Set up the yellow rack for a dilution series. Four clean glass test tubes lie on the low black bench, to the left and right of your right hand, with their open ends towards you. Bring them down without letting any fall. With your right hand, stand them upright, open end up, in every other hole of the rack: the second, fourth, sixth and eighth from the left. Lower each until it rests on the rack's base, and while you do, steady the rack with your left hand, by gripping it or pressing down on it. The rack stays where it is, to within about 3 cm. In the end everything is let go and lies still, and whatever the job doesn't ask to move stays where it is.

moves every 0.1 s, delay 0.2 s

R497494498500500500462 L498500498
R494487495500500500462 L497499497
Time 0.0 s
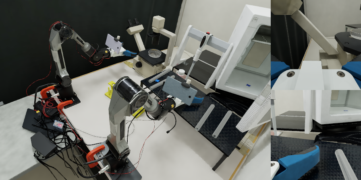C542 R585647416573510567568496427142 L505649532581501559559504419143

R488482496495498496460 L494499493499500501500
R483478499491495491467 L491497490498500502500
R481483504486493487466 L489497486497501504500
R480490509483491485479 L490498483496502505500
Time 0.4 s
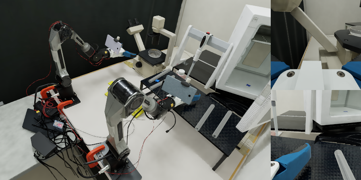C542 R583644415573511567568494427090 L503651531581503559559504419143

R480495512482490484480 L490501481495502507500
R481496512482490483486 L491502480494502507500
R482495512482490483486 L492504479493502507500
R482495512482490483491 L491504480493502507500
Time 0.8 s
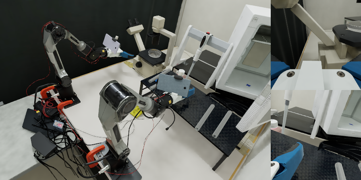C542 R578642417569513572572471437053 L499651527581512558558505419143

R482495512482490483500 L491504480493502507500
R483493513482490483500 L491505480493502507500
R485490513483490482500 L491504480493502507500
R486488513483490482500 L491503480493502507500
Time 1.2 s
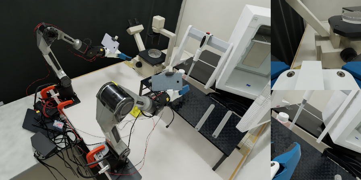C542 R572643421563519576572448454042 L496654521580524555556504417143

R485488513483490482500 L492501480493502507500
R485488513483490482500 L493499481494502506500
R486489512483490482500 L493499482494502506500
R486489511483490482500 L492499482494502506500
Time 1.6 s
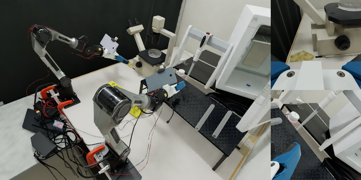C542 R567643425557526578565428477042 L491658514577538551554503416143

R486488511483489481500 L492499482494502507500
R487488511483489481500 L491499482494502507500
R487488511483489481500 L491499482494502506500
R487488510483490481500 L491499482494502506500
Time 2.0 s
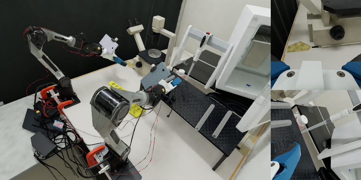C542 R563642428552531579555417497042 L488660509575548547552502415143

R487488509483490481500 L491499482494502506500
R488488509483490481500 L491499481493502506500
R489488508484490483500 L491499481493501506500
R489487508484490483500 L491499480493501506500
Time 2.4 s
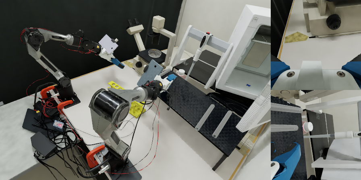C542 R558642431549539578538410521042 L484662504570558542550502414143

R490487508484490483500 L491499480494501506500
R490488507484489481500 L490499482494501507500
R490488507484489481500 L490499482494502507500
R490490507483489481500 L490499482494502507500
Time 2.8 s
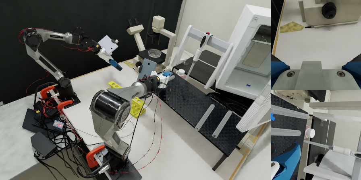C542 R554641434546546576522411541042 L481664498565567536549499413143

R491490507483489482500 L490500481494502507500
R492492507483489482500 L490500480493501506500
R492495507482489482500 L491500480493501506500
R491496507483489484500 L491500480493501506500
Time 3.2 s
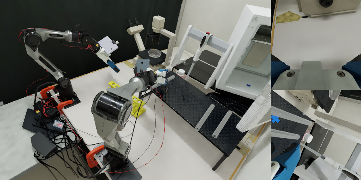C542 R551639436546552572499419558042 L477666493559575531547499412143

R491496506483489484500 L492500481494501505500
R492495506482489482500 L493500482494500505500
R491496506483489483500 L494500483494500505500
R492496506483489483500 L494500484494500504500
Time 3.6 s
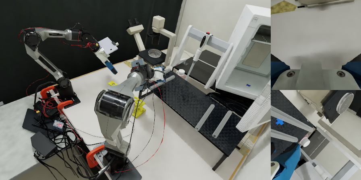C542 R547639438545558568479433571042 L473667489553581526546498411143

R494496506482489482500 L494502486494500504500
R494495506482489482500 L495502487495500504500
R494495506483489482500 L497501487495501504500
R494495505483489482500 L497501488495501503500
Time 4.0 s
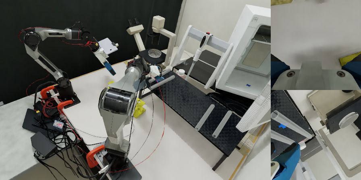C542 R543639441547564561459455579042 L470667485548585522546497411143

R495496505484490483500 L498501490496500503500
R496496505485491484500 L499501491497500502500
R498495503488492487500 L499500492497500501500
R498495503488492488500 L500500494
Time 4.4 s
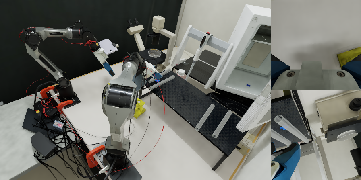C542 R540640442550567555445475580042 L469668483546587519546496411143

R498494504488492487500 L500500494
R498495504489493488500 L500499494498500501500
R500495502493495491500 L500499495
R502494501497498494500 L500499495
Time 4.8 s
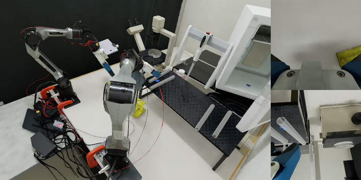C542 R538640443552569551436492577042 L469668482545587519546495411143

R503493501499499496500 L501500495
R503493501 L501500496
R504493501 L501500497
R504493501
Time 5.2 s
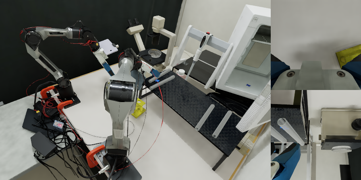C542 R537641444554569549434498575042 L469668482545588518546495411143

R503494501
R502496500
hold
hold
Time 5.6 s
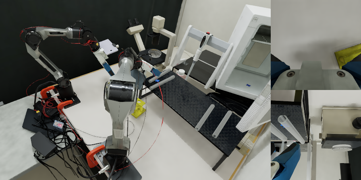C542 R538639444555568549434499575042 L469668481545588517546494411143

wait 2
R501507502499500501500
R502515504498499502500
R504522506498499503500
R503525508498499504500
R503525506499500504500
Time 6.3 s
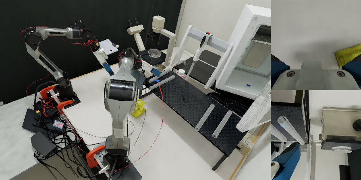C542 R538641445555568549433501574042 L469668481545588517546494411143

R502525504499500504500
R501521502500500503500
R501518501
R501515500
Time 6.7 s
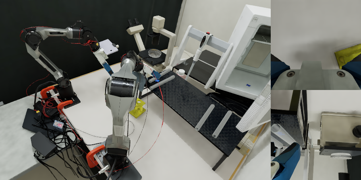C542 R539647447553570548432502573042 L469668481545588517546494411143

R503512501
R503509500
R503507499
R502505499500501501491
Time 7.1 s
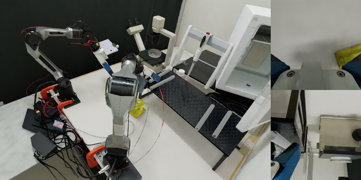C542 R539651447552571548432501573042 L469668481545588517546494411143

R502505499500501501492
R502505498
R502504498
R502503499
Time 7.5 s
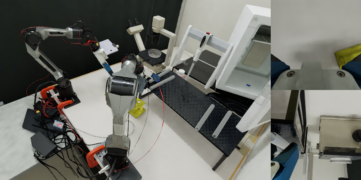C542 R539651447552571548431501573034 L469668481545588517546494411143

R501502499
R500501500500500501465
R500501500500500501465
R499501500500500500481
